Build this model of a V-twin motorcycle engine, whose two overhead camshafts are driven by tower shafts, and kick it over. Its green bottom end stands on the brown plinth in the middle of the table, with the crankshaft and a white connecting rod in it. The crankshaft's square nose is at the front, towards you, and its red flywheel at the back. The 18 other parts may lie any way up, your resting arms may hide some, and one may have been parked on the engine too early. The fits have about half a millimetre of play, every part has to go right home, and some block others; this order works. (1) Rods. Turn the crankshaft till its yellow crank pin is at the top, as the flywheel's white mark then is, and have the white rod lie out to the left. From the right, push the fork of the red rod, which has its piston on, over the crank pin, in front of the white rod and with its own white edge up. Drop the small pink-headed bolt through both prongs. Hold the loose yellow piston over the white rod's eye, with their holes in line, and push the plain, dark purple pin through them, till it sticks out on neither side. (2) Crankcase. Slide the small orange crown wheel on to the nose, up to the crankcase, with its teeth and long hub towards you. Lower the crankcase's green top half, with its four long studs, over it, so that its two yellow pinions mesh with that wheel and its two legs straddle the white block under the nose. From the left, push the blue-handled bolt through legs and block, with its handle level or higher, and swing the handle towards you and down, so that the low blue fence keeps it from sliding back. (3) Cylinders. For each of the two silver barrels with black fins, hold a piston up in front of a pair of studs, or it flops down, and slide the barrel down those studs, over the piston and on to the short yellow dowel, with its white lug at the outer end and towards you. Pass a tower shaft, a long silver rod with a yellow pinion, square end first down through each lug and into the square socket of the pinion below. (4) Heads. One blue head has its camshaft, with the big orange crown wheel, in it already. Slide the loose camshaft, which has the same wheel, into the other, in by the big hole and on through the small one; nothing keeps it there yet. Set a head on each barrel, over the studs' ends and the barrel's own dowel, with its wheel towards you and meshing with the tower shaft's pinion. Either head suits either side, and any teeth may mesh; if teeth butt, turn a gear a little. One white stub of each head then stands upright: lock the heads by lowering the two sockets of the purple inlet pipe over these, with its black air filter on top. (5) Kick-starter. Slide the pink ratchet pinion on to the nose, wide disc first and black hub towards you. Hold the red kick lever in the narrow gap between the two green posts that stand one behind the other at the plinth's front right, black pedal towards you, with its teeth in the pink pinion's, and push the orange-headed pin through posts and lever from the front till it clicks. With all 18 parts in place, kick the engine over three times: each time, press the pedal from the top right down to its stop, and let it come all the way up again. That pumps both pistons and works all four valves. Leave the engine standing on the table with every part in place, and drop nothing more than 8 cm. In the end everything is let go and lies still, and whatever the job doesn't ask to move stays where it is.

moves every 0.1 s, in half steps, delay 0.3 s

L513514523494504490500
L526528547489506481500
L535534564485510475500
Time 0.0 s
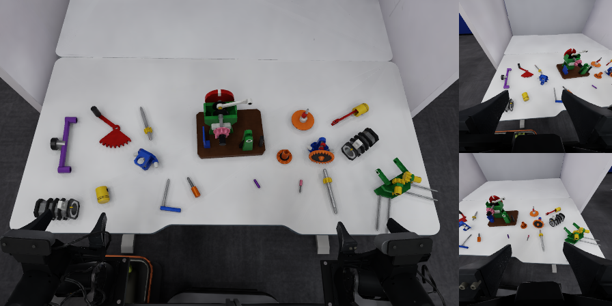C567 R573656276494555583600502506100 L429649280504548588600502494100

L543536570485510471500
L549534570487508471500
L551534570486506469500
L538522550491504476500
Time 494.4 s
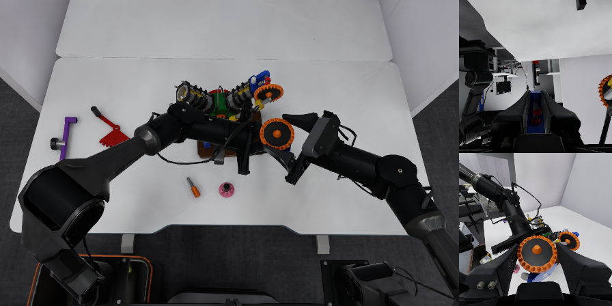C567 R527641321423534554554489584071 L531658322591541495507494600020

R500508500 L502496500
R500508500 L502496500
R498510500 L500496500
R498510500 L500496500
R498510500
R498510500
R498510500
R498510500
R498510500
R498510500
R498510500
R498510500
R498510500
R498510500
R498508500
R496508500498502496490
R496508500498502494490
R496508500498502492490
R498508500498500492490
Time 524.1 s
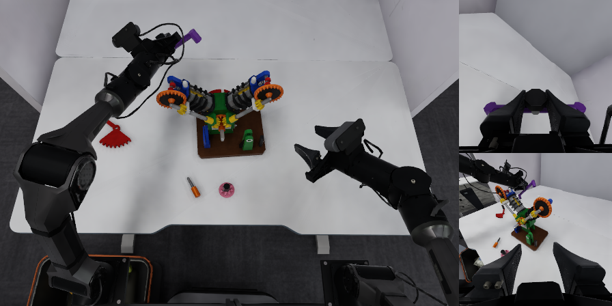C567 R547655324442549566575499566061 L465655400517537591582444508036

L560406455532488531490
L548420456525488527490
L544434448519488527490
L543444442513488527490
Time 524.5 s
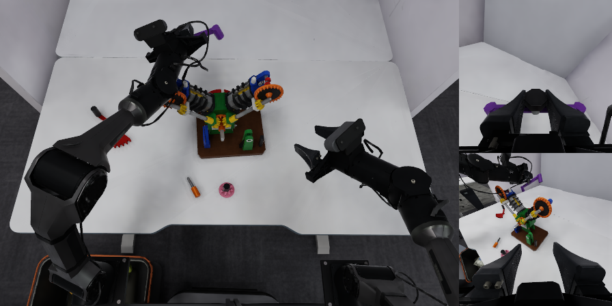C567 R548655324442549566575499566061 L478643395511522597591459498036

L547450434511486527490
L530460453507490518490
L528466449505492518490
L529468439503492518490
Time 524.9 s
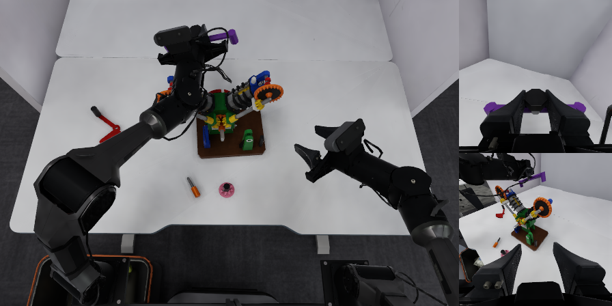C567 R548655324442549566575499566061 L487637386503516599597475501036

L531466432501490520490
L535470430499494520490
L527474439499494518490
L516472453501496512490
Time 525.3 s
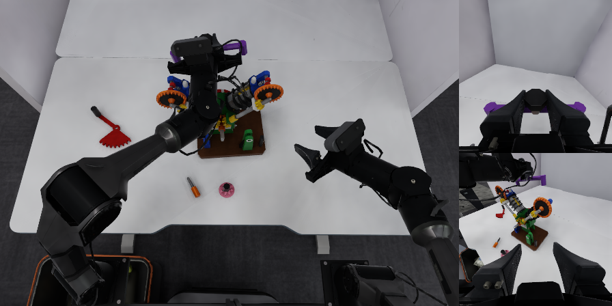C567 R548655324442549566575499566061 L493635377498516599599486505036

L510472461500496508490
L508472468500496506490
L505474476
L505476478502498502490
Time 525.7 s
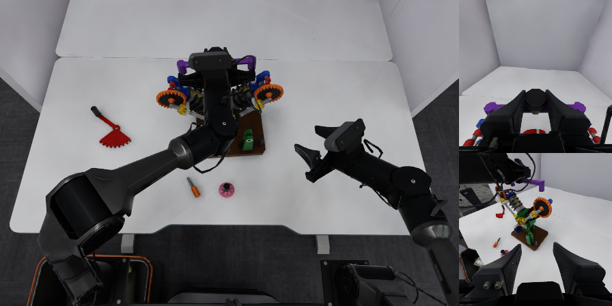C567 R548655324442549566575499566061 L497635369494517598600496507036

L505474482
L503474484504500500490
L502482490
L500490494
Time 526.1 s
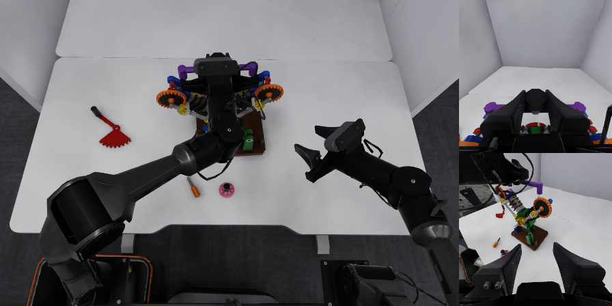C567 R548655324442549566575499566061 L498635366492518598600500508036

L500494494
L502494496
L502492496
L502490498
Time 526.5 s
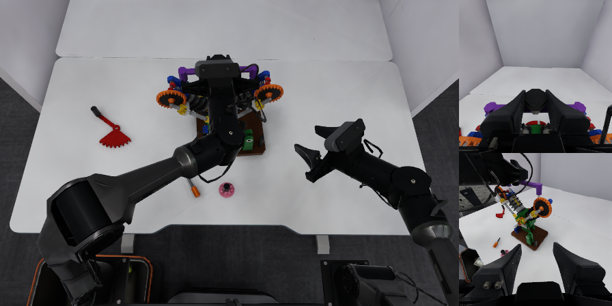C567 R548655324442549566575499566061 L498636365492519598600501508036

L504488498
L504486498
L504486498
L504486498
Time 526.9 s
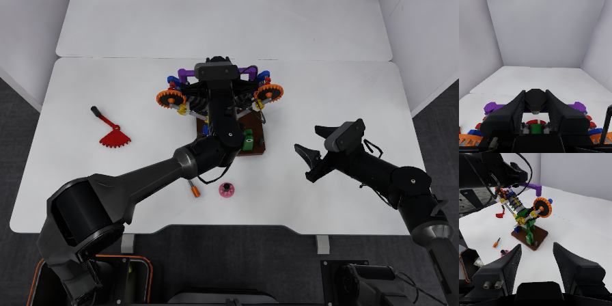C567 R548655324442549566575499566061 L498636365492518598600500508036

L504486498
L504488498
L502490498
L500490498
L500492500
L500494500
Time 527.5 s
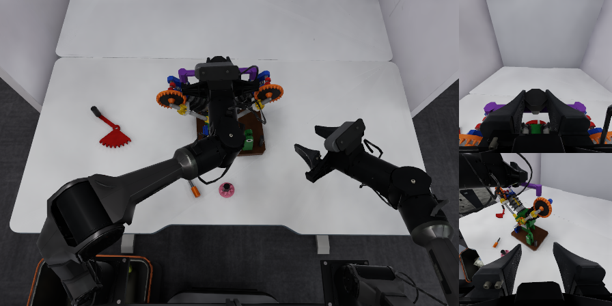C567 R548655324442549566575499566061 L499636364492517598600501508036

L500494500
L500494500
L500494500
L500494500
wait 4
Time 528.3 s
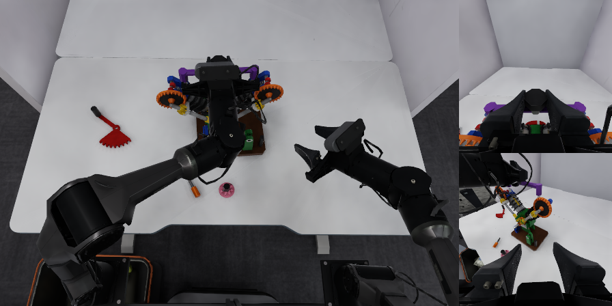C567 R548655324442549566575499566061 L499635364492517598600500508036

hold
L500504498
L500506498500500498490
L498508498
L498512498500498496490
L498512498
L498514496
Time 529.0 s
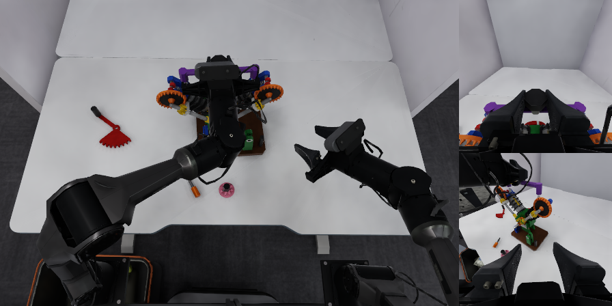C567 R548655324442549566575499566061 L499635364492517598600499508036

L500514498
L500514498
L498516498
L498516500
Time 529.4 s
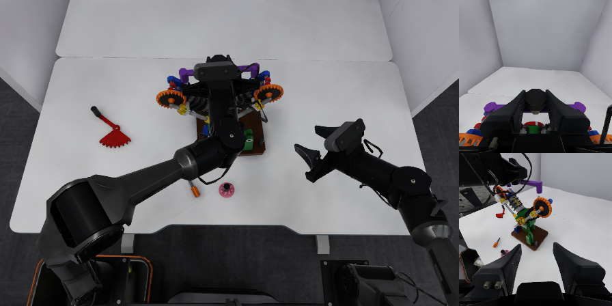C567 R548655324442549566575499566061 L499634364492516598600496509036

L500512500
L500508500
L500506500
L500506500
L500504500
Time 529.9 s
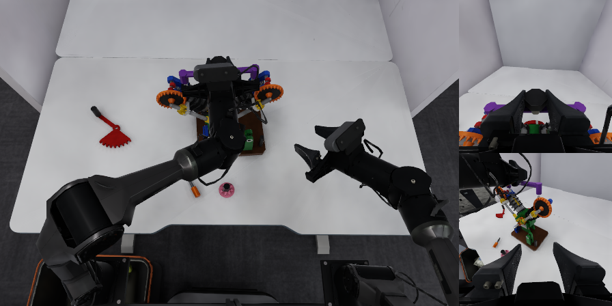C567 R548655324442549566575499566061 L498635364492517598600497509036

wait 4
L500502502
L500504502500502502490
L500504502
L498504502
L500504502
L500506502
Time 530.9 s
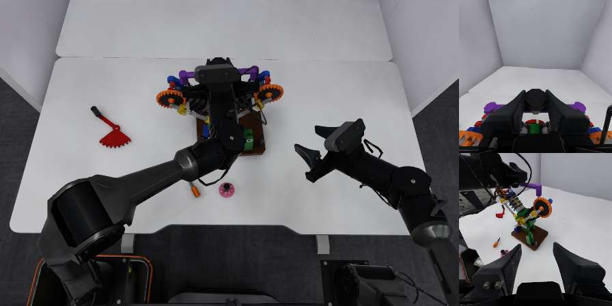C567 R548655324442549566575499566061 L498636364492517598600499508036

L500508504
L500510504
L500512504
L498512502
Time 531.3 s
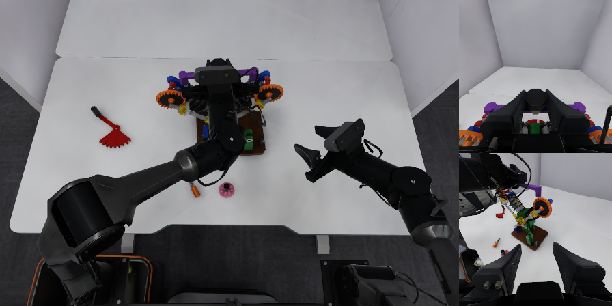C567 R548655324442549566575499566061 L498637364492516598600499508036

L498512502
L498512502
L498514502
L498516504
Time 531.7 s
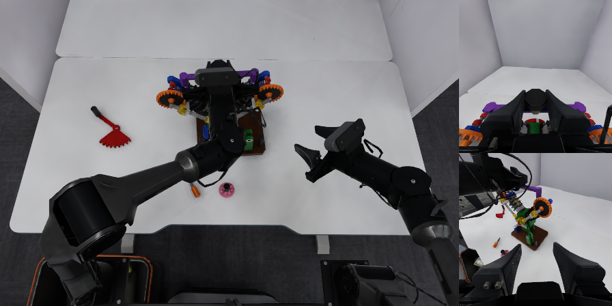C567 R548655324442549566575499566061 L499638364492516598600498508036

L498516504
L498518504
L498516502
L498514502
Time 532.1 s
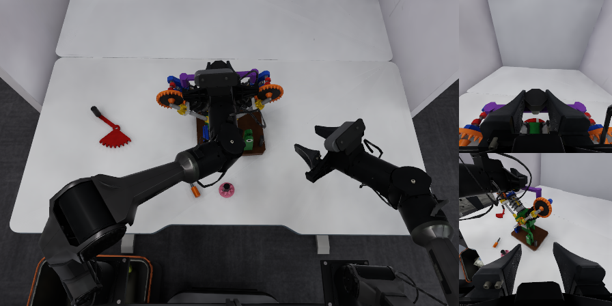C567 R548655324442549566575499566061 L499639364493516598600498508036

L498512502
L496512504
L498510504
L498510502
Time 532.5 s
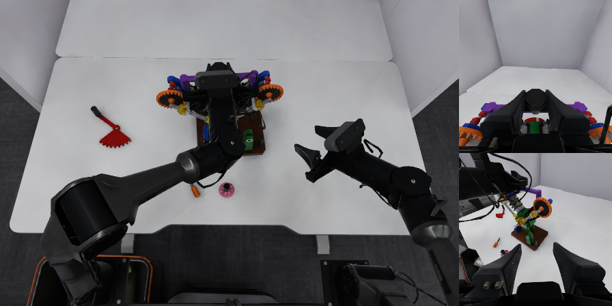C567 R548655324442549566575499566061 L499640364493516599600498508036

L498510502
L498512504
L498510502
L500510502
L500510502
L500508502
L500508502
L500508502
L500506500
L500506500
L500506500
L500506500
L500506500
L500506500
L500504500
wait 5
L498502500500500500523
L498502500500500500523
L498502500500498500519
L498488500
L498490500
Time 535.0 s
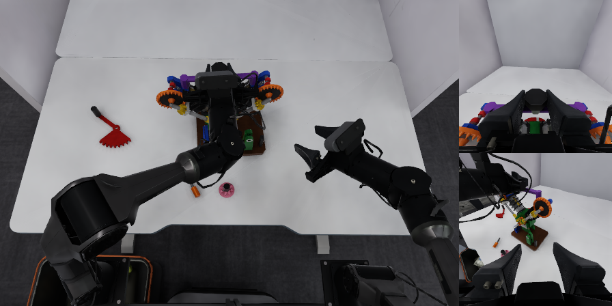C567 R548655324442549566575499566061 L499642364493517598600498507055

L498490500
L498490500
L498492500
L500492500
L502492500
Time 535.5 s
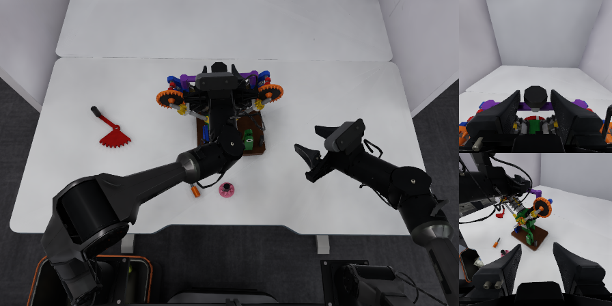C567 R548655324442549566575499566061 L499642364493517598600499507057

L502492500
L502494498
L502494498
L502494500
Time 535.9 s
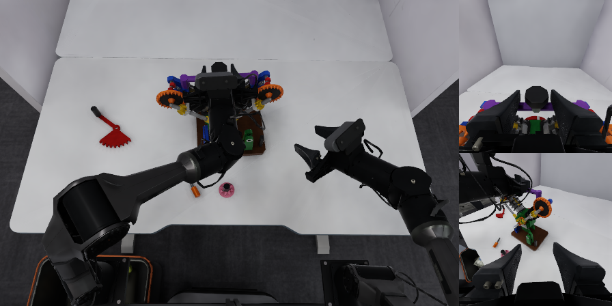C567 R548655324442549566575499566061 L498642364492517598600499508057

L500494500
L500494500
L500496500
L500496500
L500496500
hold
L500496500
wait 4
R477510483495498488500 L503496484
R454522468491496474500 L504494468
R455522470491498472500 L504494466
R461526474495498472481 L502492466498506500500
R459532474499498474481 L496492468496510500500
R453538472499494474491 L494490468494512500500
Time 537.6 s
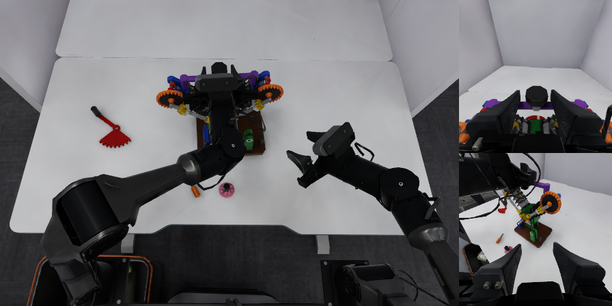C567 R541659319445559560572497569061 L499640361492515598600499508057

R453550476501492480500 L494488468492522500500
R453560482501492486500 L492488468490530500500
R449564484502490490500 L488488469488536503500
R462542492504492496500 L491492478492526502500
